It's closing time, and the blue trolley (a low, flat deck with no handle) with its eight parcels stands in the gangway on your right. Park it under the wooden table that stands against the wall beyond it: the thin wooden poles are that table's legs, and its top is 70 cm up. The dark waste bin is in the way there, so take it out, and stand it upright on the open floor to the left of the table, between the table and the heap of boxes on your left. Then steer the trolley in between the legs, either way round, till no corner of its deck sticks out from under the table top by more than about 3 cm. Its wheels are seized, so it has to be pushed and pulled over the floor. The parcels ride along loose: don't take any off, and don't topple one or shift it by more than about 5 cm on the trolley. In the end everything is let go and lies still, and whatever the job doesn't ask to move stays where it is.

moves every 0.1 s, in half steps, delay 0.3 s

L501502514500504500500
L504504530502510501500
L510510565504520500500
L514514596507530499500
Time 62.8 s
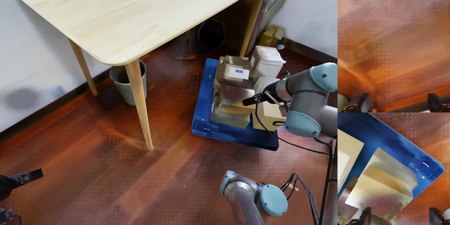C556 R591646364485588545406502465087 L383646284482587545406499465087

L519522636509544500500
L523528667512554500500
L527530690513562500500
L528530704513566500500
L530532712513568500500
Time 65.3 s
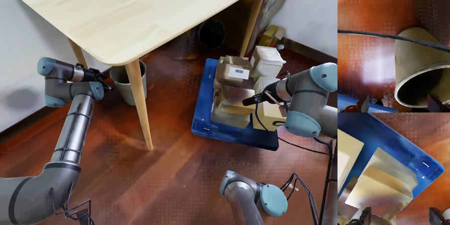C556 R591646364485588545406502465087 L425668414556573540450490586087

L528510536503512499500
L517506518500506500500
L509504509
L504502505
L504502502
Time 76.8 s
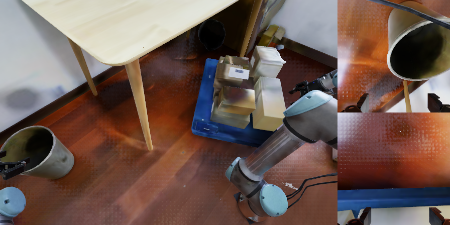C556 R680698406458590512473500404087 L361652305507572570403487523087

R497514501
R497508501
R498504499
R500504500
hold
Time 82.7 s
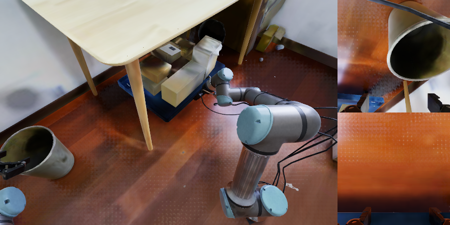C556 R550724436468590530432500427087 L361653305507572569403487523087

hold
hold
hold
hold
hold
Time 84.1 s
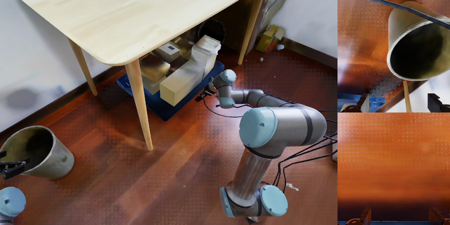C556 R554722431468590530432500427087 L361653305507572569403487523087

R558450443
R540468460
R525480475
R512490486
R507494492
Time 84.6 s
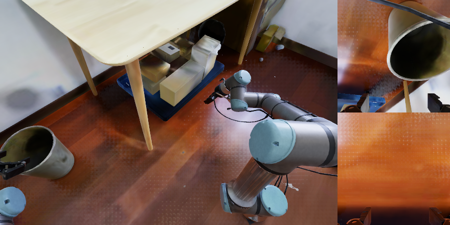C556 R566713420468590530432500427087 L361653305507572569403487523087

R505498496
hold
hold
hold
hold
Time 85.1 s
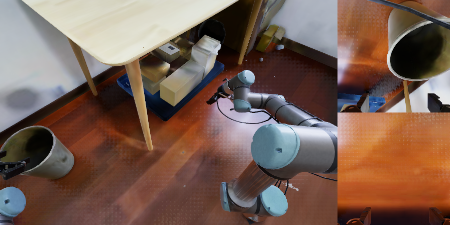C556 R568711418468590530432500427087 L361653305507572569403487523087

hold
hold
hold
hold
hold
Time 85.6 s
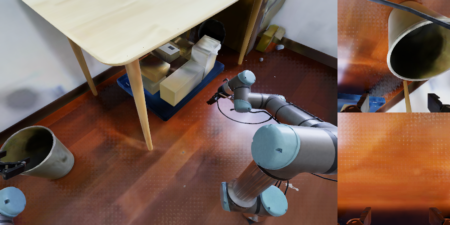C556 R568711418468590530432500427087 L361653305507572569403487523087

hold
hold
hold
hold
hold
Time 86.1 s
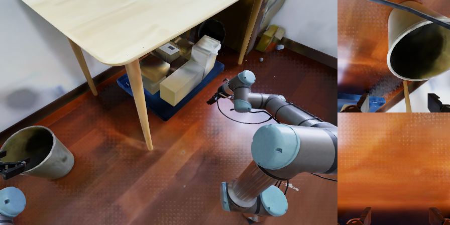C556 R568712418468590530432500427087 L361653305507572569403487523087

hold
hold
hold
hold
hold
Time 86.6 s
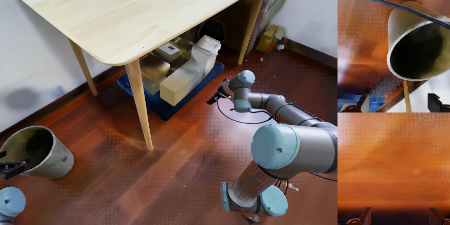C556 R568712418468590530432500427087 L361653305507572570403487523087

done
